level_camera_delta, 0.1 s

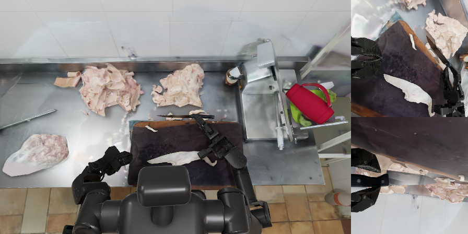R 127 1254 461, -57 20 80, -21 -97 9, 32. L -211 1205 238, 51 74 43, 65 0 -76, 0. Camera 1343, 1 94 35, 100 -1 0

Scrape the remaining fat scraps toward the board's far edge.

R484477482500502500468 L500500500500500500500
